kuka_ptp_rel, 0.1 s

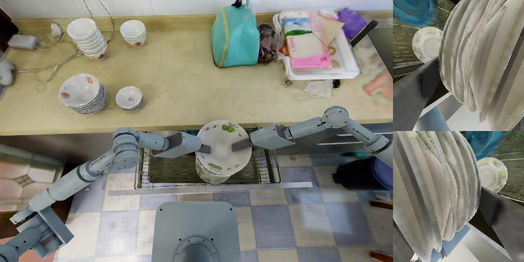R joints -29 43 41 -104 88 63 27, 481 -170 8, -7 68 -73, 6 -72 -69, 55. L joints 31 83 -33 -103 -42 69 -67, 468 -23 9, 5 -68 -73, 6 -73 68, 53. Base. Head 0 68. Camera 305 0 642, 37 0 -93, 0 -100 0

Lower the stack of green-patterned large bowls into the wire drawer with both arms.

R: PTP_REL {A1 -0.46, A2 0.13, A3 -0.12, A4 0.47, A5 -0.14, A6 -0.33, A7 -0.54}
R: GRIP(47.8)
L: PTP_REL {A1 0.41, A2 -0.06, A3 0.15, A4 0.59, A5 0.05, A6 -0.75, A7 0.52}
L: GRIP(47.0)
